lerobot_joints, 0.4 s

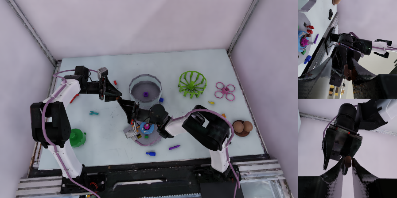R joints 50 114 48 73 -26 -105, 307 117 201, 25 96 10, -32 -1 95, 10. L joints -3 114 84 -47 76 -15, 353 124 190, 1 -98 -21, 4 -21 98, 29. Camera -91 5 923, 49 -2 -87, -7 -100 -1
{"right_j1.pos": 50.1, "right_j2.pos": 114.3, "right_j3.pos": 47.7, "right_j4.pos": 73.0, "right_j5.pos": -26.1, "right_j6.pos": -104.6, "right_grip.pos": 12, "left_j1.pos": -2.7, "left_j2.pos": 114.2, "left_j3.pos": 83.6, "left_j4.pos": -46.9, "left_j5.pos": 76.4, "left_j6.pos": -15.3, "left_grip.pos": 34}

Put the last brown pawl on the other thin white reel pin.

{"right_j1.pos": 50.3, "right_j2.pos": 114.6, "right_j3.pos": 47.6, "right_j4.pos": 73.1, "right_j5.pos": -25.0, "right_j6.pos": -104.3, "right_grip.pos": 0, "left_j1.pos": -2.7, "left_j2.pos": 113.8, "left_j3.pos": 83.6, "left_j4.pos": -46.6, "left_j5.pos": 76.4, "left_j6.pos": -15.5, "left_grip.pos": 36}
